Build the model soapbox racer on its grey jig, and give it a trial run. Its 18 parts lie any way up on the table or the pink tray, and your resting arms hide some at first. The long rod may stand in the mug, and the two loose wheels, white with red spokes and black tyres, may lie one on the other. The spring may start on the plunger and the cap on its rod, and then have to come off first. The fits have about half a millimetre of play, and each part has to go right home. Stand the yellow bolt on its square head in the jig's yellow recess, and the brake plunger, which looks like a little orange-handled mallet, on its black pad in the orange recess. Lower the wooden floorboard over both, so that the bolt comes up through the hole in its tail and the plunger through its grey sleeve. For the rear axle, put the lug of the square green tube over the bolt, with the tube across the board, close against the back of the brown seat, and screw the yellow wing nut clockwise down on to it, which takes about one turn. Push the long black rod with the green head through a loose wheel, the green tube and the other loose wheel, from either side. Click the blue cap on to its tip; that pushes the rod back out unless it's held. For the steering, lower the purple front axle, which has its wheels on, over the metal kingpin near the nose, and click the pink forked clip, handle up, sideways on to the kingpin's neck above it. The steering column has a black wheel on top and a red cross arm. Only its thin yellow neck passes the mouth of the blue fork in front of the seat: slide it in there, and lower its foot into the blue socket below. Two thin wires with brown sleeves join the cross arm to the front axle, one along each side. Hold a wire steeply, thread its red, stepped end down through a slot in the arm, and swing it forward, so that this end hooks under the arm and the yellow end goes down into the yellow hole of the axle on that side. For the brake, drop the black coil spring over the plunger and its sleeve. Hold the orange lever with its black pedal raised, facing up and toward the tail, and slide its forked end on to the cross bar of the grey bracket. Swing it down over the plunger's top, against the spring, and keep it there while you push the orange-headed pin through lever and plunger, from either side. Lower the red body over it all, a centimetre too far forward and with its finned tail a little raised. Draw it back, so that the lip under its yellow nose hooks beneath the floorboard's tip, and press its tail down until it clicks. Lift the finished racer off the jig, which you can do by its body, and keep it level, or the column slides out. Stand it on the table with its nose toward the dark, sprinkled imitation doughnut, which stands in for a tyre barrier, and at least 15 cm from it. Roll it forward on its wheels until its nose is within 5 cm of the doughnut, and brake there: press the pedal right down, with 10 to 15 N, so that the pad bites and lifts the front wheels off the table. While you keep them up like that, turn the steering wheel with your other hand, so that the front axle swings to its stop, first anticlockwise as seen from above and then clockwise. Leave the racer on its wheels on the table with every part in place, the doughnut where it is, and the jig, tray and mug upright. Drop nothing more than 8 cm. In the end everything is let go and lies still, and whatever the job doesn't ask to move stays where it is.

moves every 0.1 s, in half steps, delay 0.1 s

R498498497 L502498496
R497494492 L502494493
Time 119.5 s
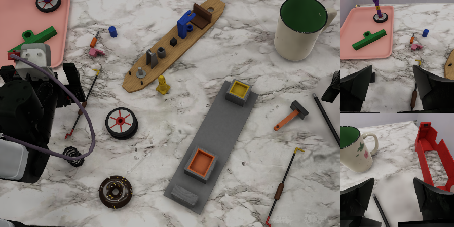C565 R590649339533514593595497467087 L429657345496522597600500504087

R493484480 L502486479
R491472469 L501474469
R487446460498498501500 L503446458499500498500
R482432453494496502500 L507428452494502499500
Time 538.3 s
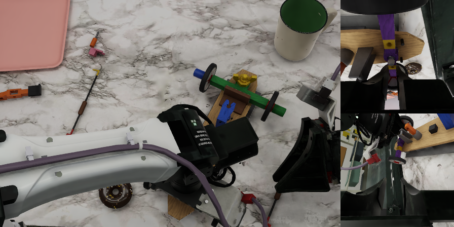C565 R536642284403523494514575565032 L486652291498600495455494411014

hold
L497502500
L497502500
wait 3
L497502500500498500514
L497502500500498500509
L497502500501498502508
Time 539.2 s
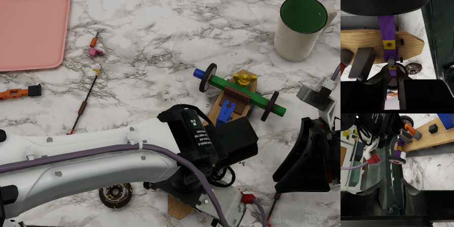C565 R536642284403523494514575565032 L485653291498600494454494411019

L501492502
L502490503
L502492503
L502492503
L504490502
L504490502
L506480501
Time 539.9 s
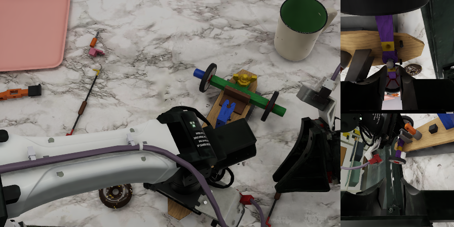C565 R536642284403523494514575565032 L485653290498600494455494411023

L503472498501500502500
L505452496
L504438492
L500416490
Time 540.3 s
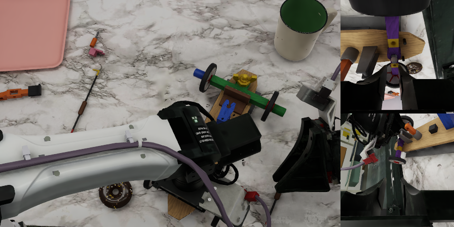C565 R536642284403523494514575565032 L487650291499600495455495411023

L496400488
R504496502503500500500 L486382491501498504500
R510490503504502499500 L476370495501494504500
R516478508510500497500 L456374508503480500500
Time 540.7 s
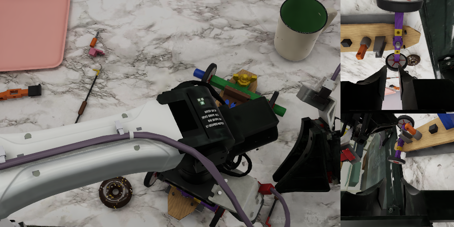C565 R536642284403523494514574565032 L490637291501600495455496411023

R524466515516498495500 L438382521504468495500
R513456540528494487496 L412414546509444488500
R500452560536488481500 L401434568514426479500
R472454592541484471495 L397458583518412471500
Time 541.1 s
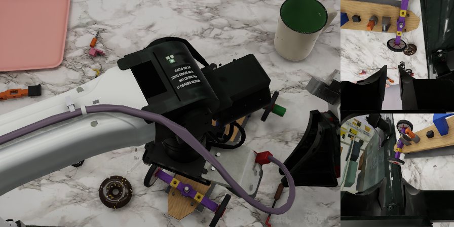C565 R538638288403526496515569571031 L484622295506600498470499404023

R448464617542482466500 L396480588519406468500
R430474643543484460500 L408492597522404466500
R423480663546490458500 L420494603525404464500
R417488673547496459500 L431494597528410464500
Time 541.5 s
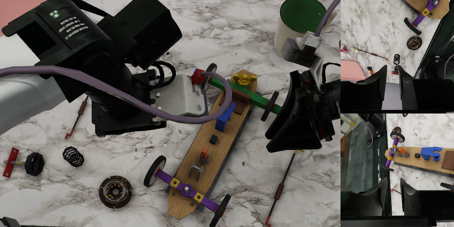C565 R531630302409540491513548587028 L466620305516598510518507402023

R413500676547498462500 L438492594528416464500
R402516662547506472494 L450490580524430469500
R392526652547510482494 L462488569522442473500
R377542636548518497494 L479490551520460480500
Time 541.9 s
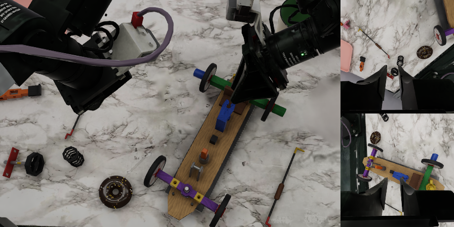C565 R517630323417556496514528595024 L455621315521594526557510419023

R361546635550522510500 L488492534516472485500
R348548637554526519500 L496490521514484489500
R343554631554528525500 L498488514512490493500
R341556628552530529500 L500490510511494494500
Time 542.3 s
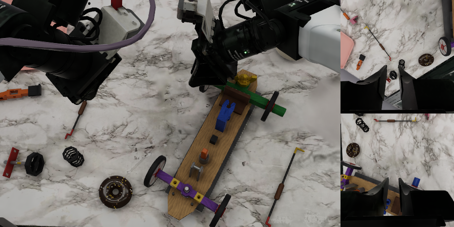C565 R499639336417555509518510598021 L454622318522592532568509427023

R338550627554532532500 L499490508509496496500
R340538626555532536500 L499490508509496496500
R341526625556530538500 L498492507509496496500
R348502627556528538500 L498492507508496497500
